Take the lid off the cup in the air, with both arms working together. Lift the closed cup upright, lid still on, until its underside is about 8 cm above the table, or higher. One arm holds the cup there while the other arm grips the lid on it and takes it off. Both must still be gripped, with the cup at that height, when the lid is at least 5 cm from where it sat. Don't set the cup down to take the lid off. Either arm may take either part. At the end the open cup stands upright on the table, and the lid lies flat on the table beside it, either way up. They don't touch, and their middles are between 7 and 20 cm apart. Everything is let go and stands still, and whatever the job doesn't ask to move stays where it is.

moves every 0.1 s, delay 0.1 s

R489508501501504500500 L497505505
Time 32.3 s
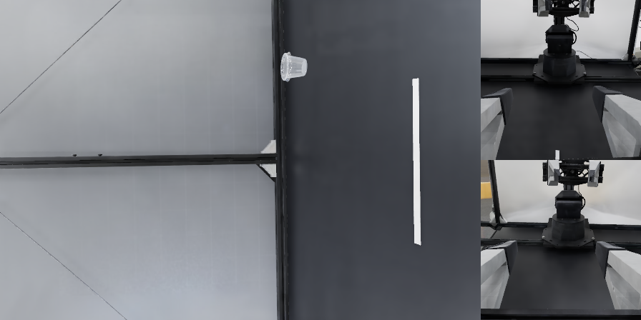C671 R424476281513494401401501486061 L427480198486500599599499514061

R478517502502508500500 L494510511500498500500
R468523503503513500500 L490516516498497501500
R463524503503515500500 L489518517497498500500
R464526503504514500500 L488518517497498500500
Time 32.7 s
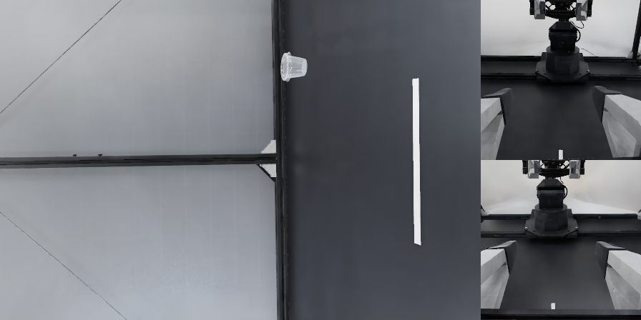C671 R418482281505498400400501495061 L426483201484501599599499516061

R475516502502510500500 L491511512
R475517502503510500500 L493510512499499500500
R473520502503511500500 L492511514499499500500
R464524503504514500500 L489514517498498500500
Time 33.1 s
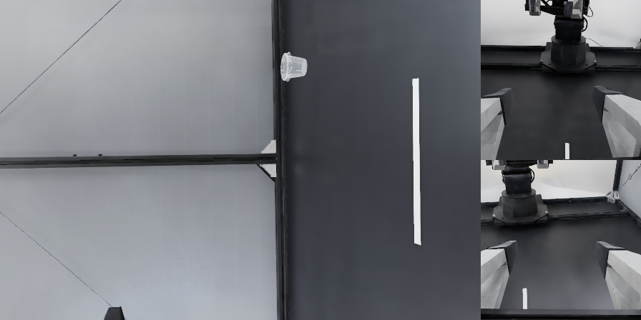C671 R409490281492502400400501508061 L423489205483504598598500517061

R474516502503510500500 L492507512
R475516503503509499500 L493505513499499500500
R473520503503510499500 L491506516498500500500
R465525503504513499500 L489509519497500500500
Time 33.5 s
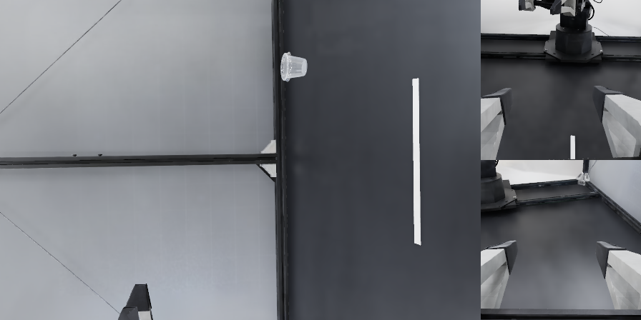C671 R399497281480507402402501520061 L420495209482509598598500518061

R475517502503509500500 L491504513
R476516502503509499500 L492504513499500501500
R473520503503510499500 L492506515498500500500
R467526504504512498500 L490509518497500500500
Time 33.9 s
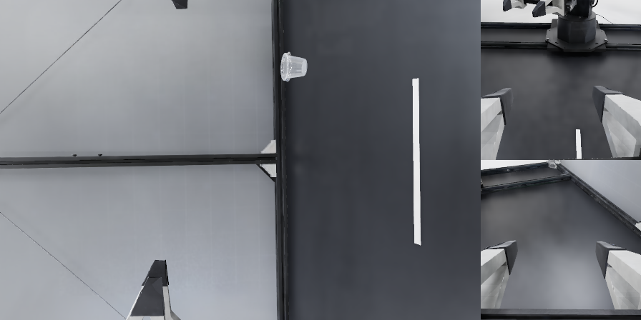C671 R390505280469513406405502531061 L417499214482514597598501518061

R476517504503509499500 L493503513
R476517503503508499500 L493503514499500500500
R474520502503508499500 L491505516498500500500
R466523502504510499500 L490509519497500500500
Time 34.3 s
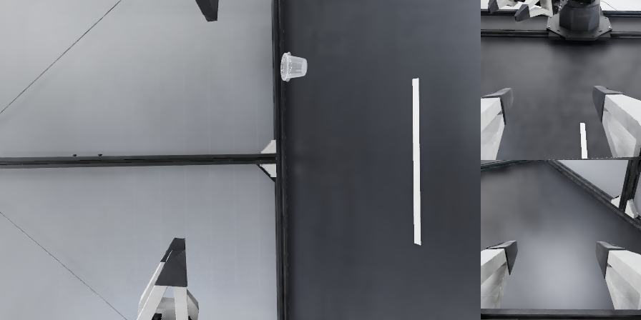C671 R382514281460519410409502541061 L415504218482519597598501518061

R475512500501507500500 L492502513
R477512499501507499500 L492502513498501500500
R473516499502507499500 L492505516497501500500
R468522499503509498500 L490508519496501500500
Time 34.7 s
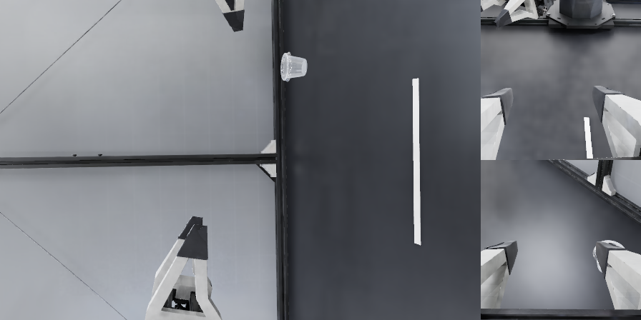C671 R373522280453526415413502549061 L413508223484524596599501516061

R476513500501507499500 L493502514
R478513498501506499500 L493503514497501500500
R478516497501505499500 L493503515497502500500
R475517498502505499500 L492504515496501500500
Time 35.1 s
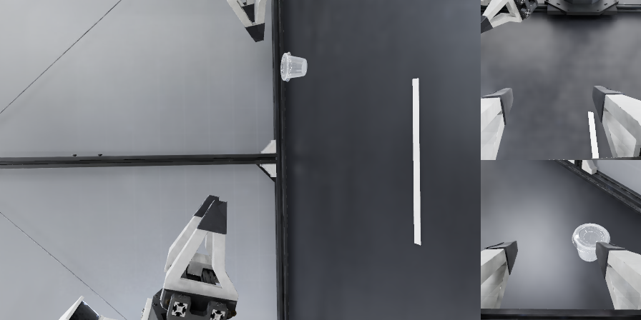C671 R366531280448531420417502555061 L411513227486531594599501514061

R478513498501505499500 L493502513498501500500
R484507499500504500500 L495498510
R489504498499502500500 L496496509500500500500
R490503498499502500500 L496496508499500500500
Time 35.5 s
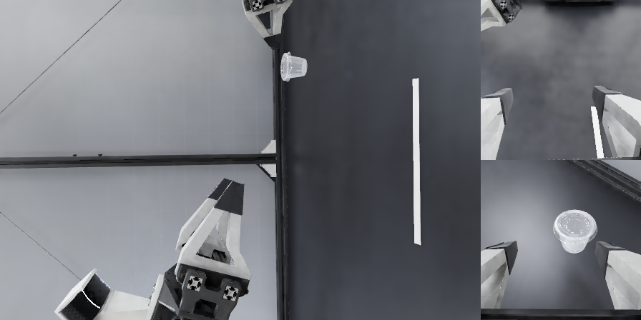C671 R360537279446536424419502559061 L410516231488535593599501513061

R490502498 L496495508
R491501497499501501500 L497494507500501501500
R491500498 L497493507
R492500498499501501500 L497492507
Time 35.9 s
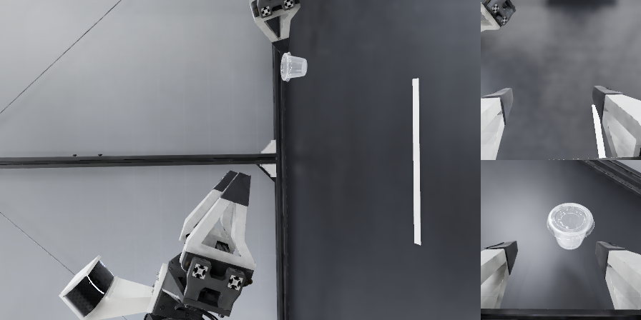C671 R358541278446537425420502559061 L409518233489538592599502511061

R492500498 L496493506501500500500
R493499498499502501500 L496493506
R494496499 L495491504
R496493499 L496490503
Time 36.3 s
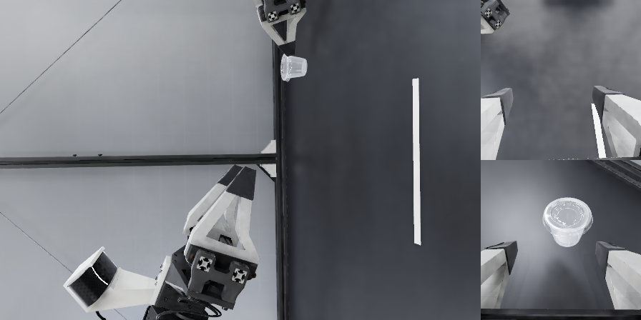C671 R357543277445539426420502560061 L409519234490540591599501510061

R497492499 L496490502
R498493499 L497490502
R498492499 L497489502
R498493498 L497491502
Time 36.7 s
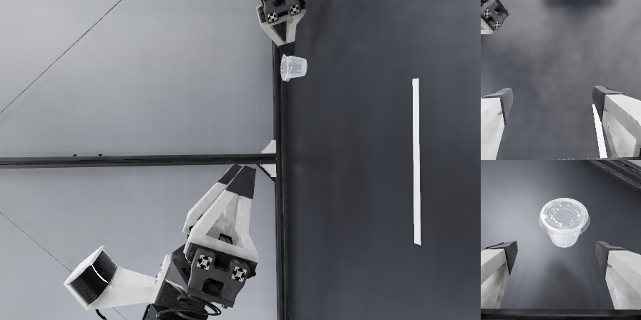C671 R356543277444539426421503561061 L409519234490540591599501510061

R498493499 L498493501
R499495499 L499493501
R499497500 L499495500
L501498500
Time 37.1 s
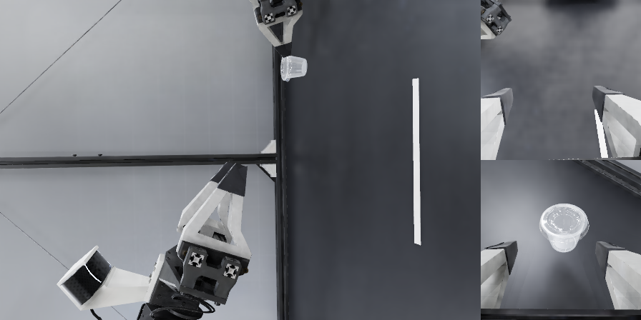C671 R356542277444537426421502561061 L408517234489538592599502511061

hold
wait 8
R498505498
R496510496
R493519494
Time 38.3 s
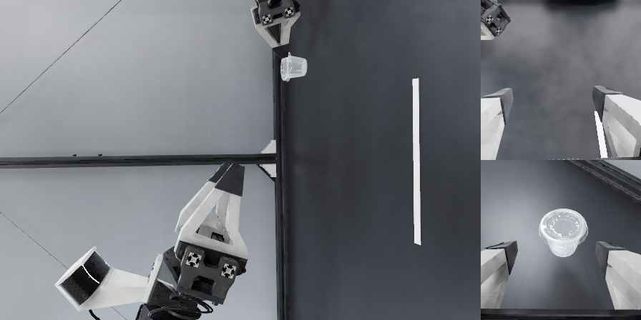C671 R355542276444536426421502561061 L408517234489538592599502511061

R491523493
R493519495
R493516495
R494514494
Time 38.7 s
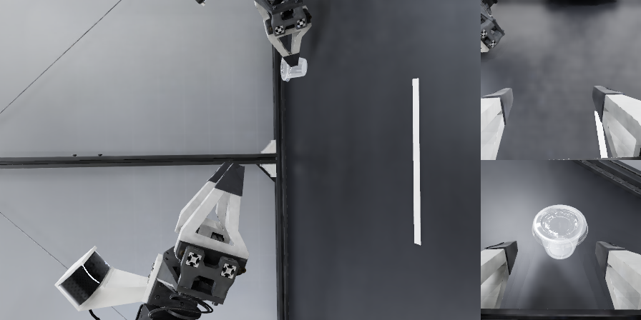C671 R352546274444536426421502561061 L408517234489538592599501511061

R494513493
R495512495
R497510497
R498509498
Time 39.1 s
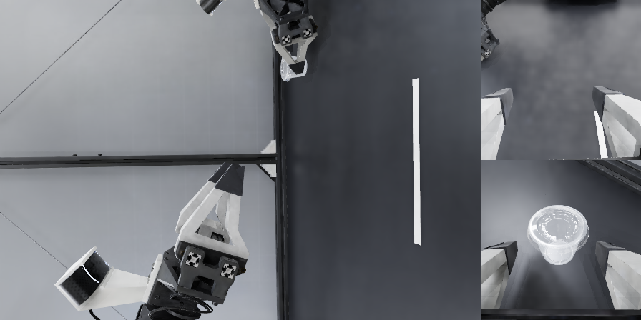C671 R350549271444536425421502561061 L408517234489538592599501511061

R497507496
R496509496
R496509496
R498508498
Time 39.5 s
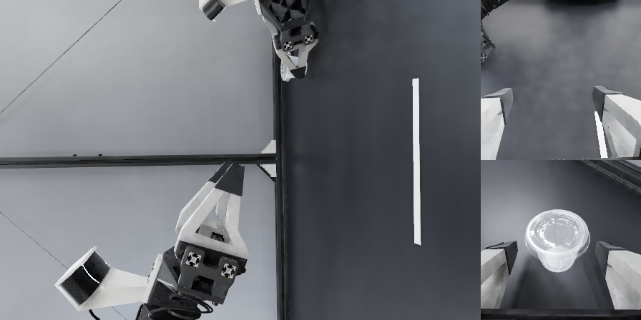C671 R349550270444535425421502561061 L408517234489538592599501511061

R500507501
R501506502
R502506502
R501505501
R501506501
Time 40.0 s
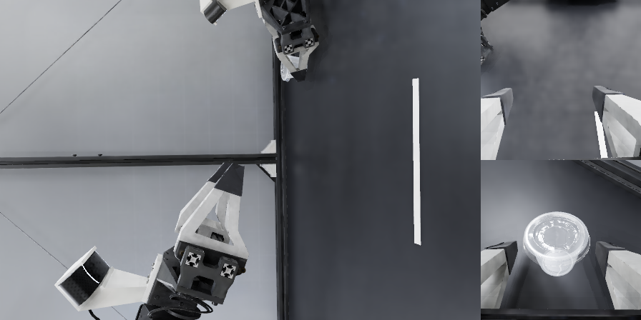C671 R348551269444535425421502561061 L408516234489538592599501511061

R501505501
R501503501
hold
hold
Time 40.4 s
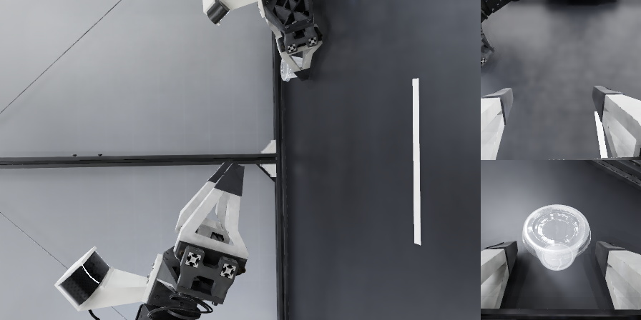C671 R348552269444537426421502561061 L408516234489538592599501511061

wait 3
R500500500500501500495
R500499500500501500495
R501500500500500500492
R502499499500500500492
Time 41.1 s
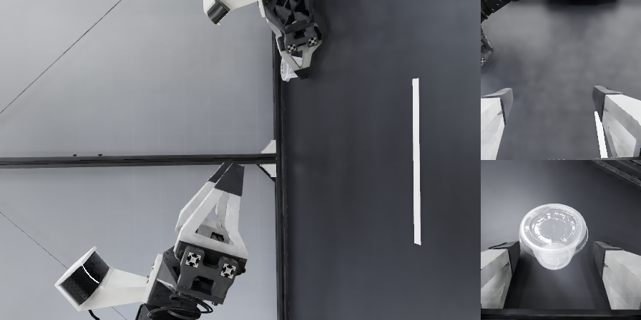C671 R348552270443537426421502562056 L408516234489538592599501511061

R501500499500500500492
R501500499500500500492
R501499499500499500492
R501500500500500500492
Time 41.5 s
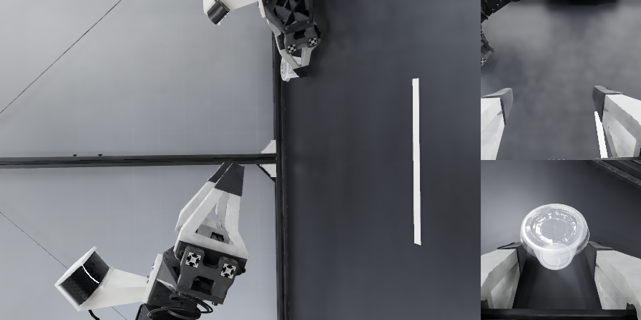C671 R348552269443537426421502562044 L408516234489538592599501511061

R500499500500500500492
R500499500500500500492
R500499499500500500492
R500500501500500500492
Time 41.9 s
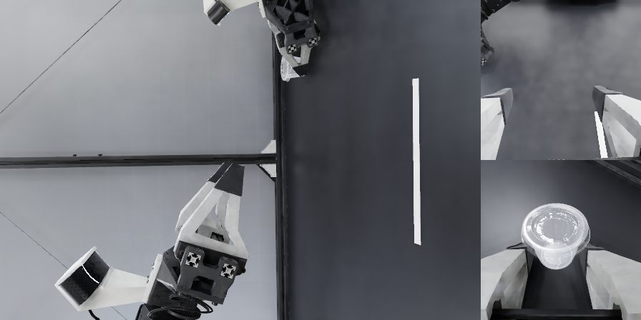C671 R348552269443537426421502562033 L408516234489538592599502511061

R500500500500500500492
R500499500500500500492
R500499500500500500495
R500499500500500500495
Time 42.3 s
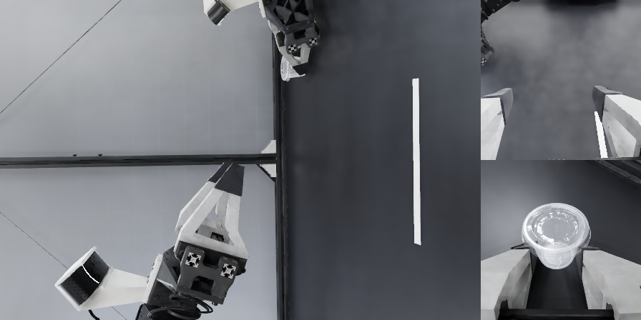C671 R348552269443537426421502562029 L408516234489538592599502511061

R508490496500497500506
R517481493500493500500
R529479488500489500500
R537483486500486500500
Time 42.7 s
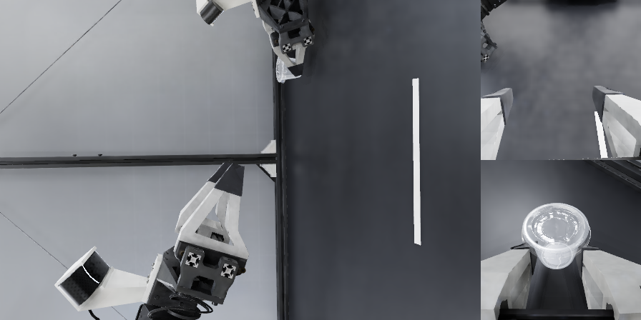C671 R351549268447537424419502558029 L408516234489538592599502511061

R539485484500486500500
R541487484500485500500
R541489484500485499500
R540490485500485499500
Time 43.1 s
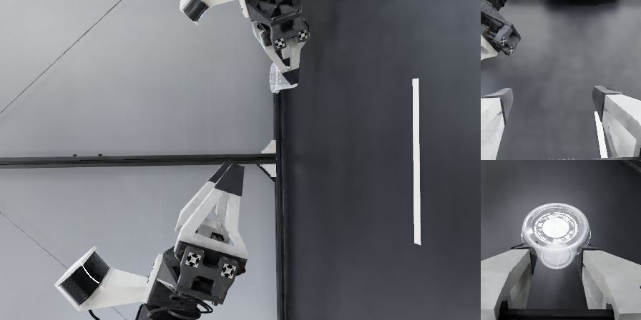C671 R365543263460537416410502543029 L408516234489538592599502511061

R540490485500485499500
R541491485500485500500
R541490485500485500500
R541490485500485500500
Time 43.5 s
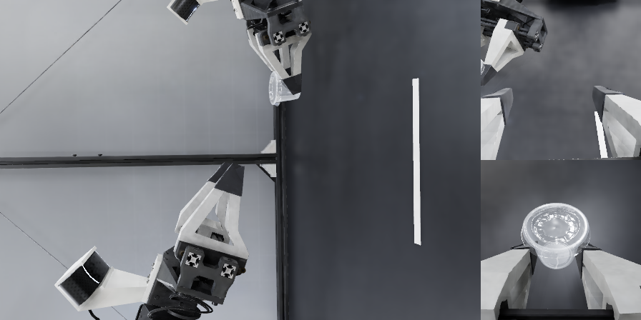C671 R379540259476537410404502526029 L408516234489538592599502511061

R541490485500485499500
R540489485500485499500
R538485484500485500500
R533484485499487500500
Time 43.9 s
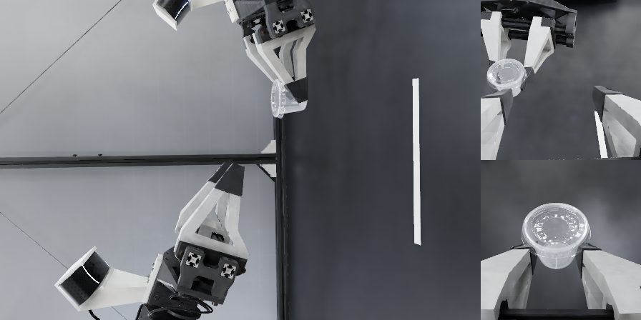C671 R394536255493538408400502508029 L408517234489538592599502511061

R527485486499489500500
R522487488499491500500
R515489490499494501500
R514482490499494500500
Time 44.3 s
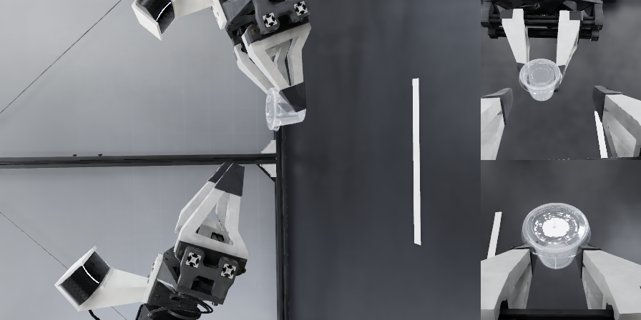C671 R404532252505538408400502495029 L408517234489538592599502511061

R515474490499493500500
R511478492499495500500
R505488494
R500495496
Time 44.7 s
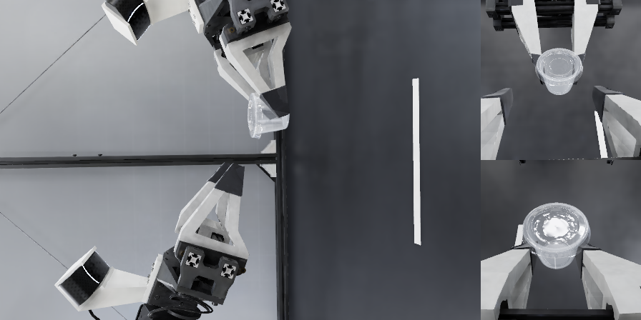C671 R408527251511538408401502489029 L408517234489538592599502511061

R499496496
R499496496
R499497496
R499499498
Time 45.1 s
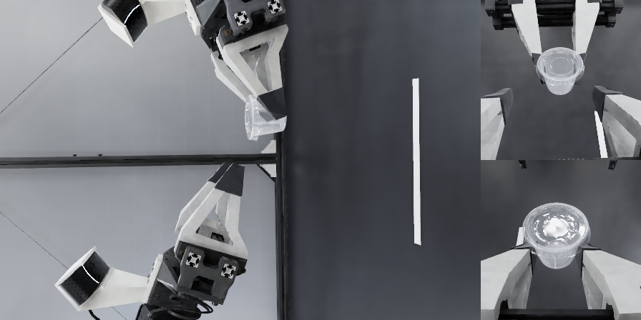C671 R408526250512537408401502488029 L408517234489538592599502511061

hold
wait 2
L501503507
L502507513
L503507520
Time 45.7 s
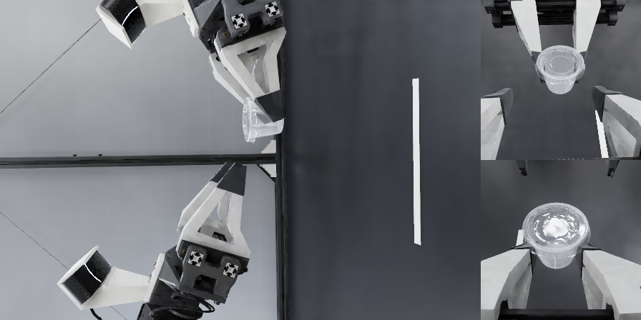C671 R408525250511537408401502489028 L408518235489538592599501512061

L503504521
L502501520
L501500517
L501499513
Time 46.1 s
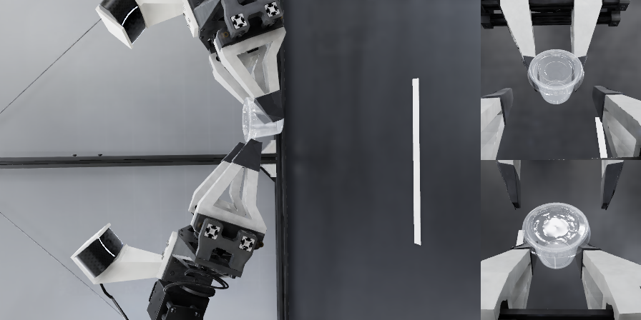C671 R408525250511537408401502489028 L408521240489539591599501512061

L501498512
L501497512
L501497512
L500498512
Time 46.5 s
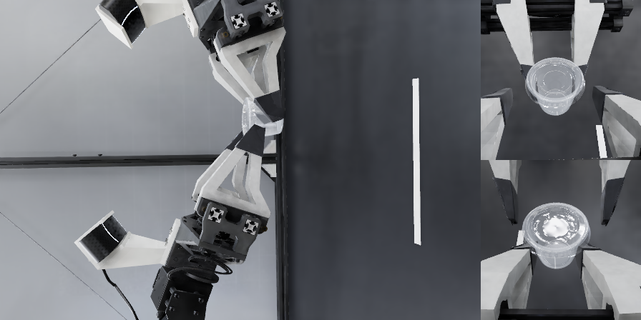C671 R408525250511537408401502489028 L408521244489539591599501512061

L501498511
L500497508
L500497505
L501495504
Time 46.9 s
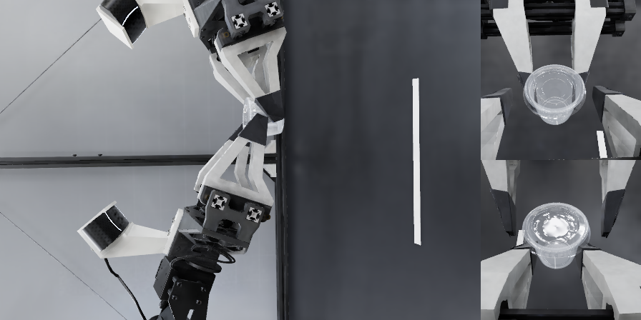C671 R408525250512537408401502489028 L408522246489539591599501512061

L500496504
L500496504
L500496504
L501497502
L501498502
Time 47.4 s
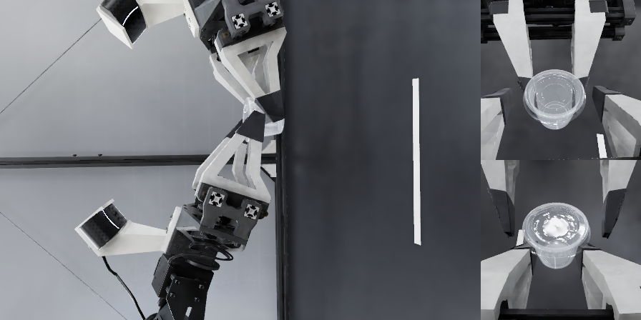C671 R408525250512537408401502489028 L408521246489538592599501512061

hold
hold
hold
hold
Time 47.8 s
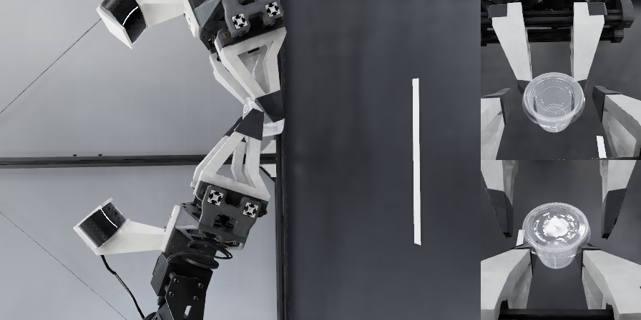C671 R408525250512537408401502489028 L408521247489538592599501511061

L500499500500500500495
L500501499499500500495
L500500500500500500492
L500499500500500500492
L500499500500500500492
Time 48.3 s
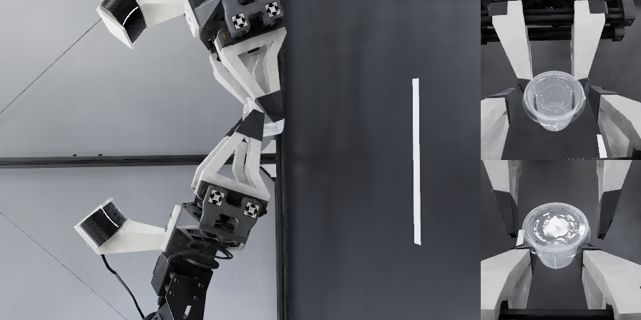C671 R408525250512537408401502489028 L408521247489539592599502511053

L500498500500500500492
L500499500500500500492
L500499500500500500492
L499499500500500500495
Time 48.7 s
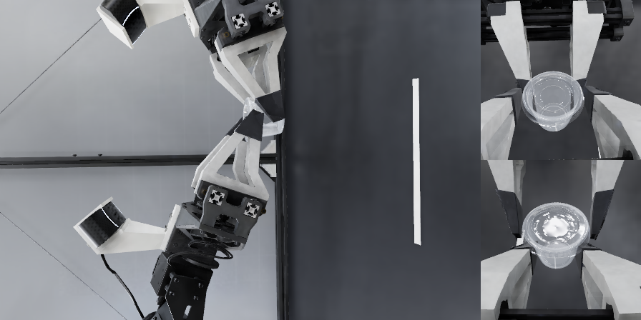C671 R408525250511537408401502489028 L408521247489539592599502511046

L499499499500500500495
L500497500501500500506
L500494500
L500491500
L500487500
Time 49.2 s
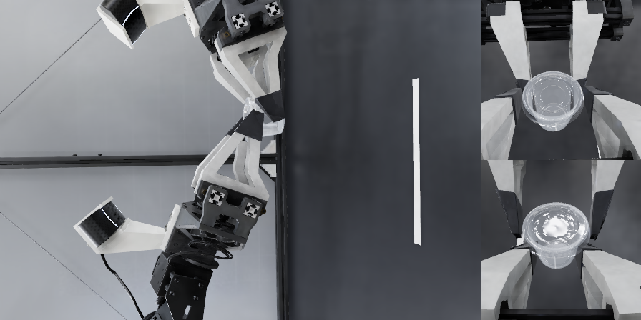C671 R408525250512537408401502488028 L409521247489539591599502511046

L500476493
L500464487
L500464477
L500472469
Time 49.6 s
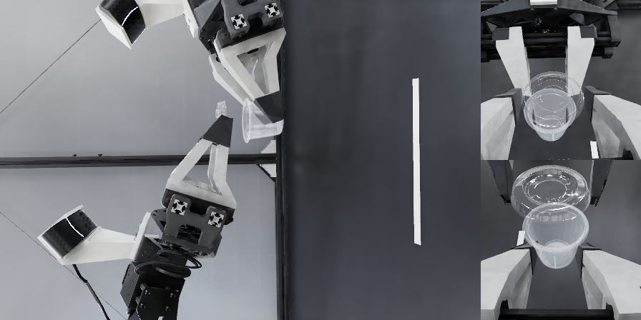C671 R408525250512537408401502488028 L410512245490537592599501510046

L498487476
L497497486
L497506493
L498506496
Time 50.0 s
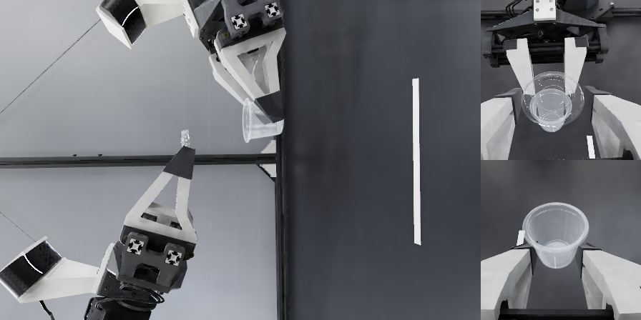C671 R408525250512537408401502488028 L410505239490536593599502510046

L498506496
L497506496
L497504497
L499502499
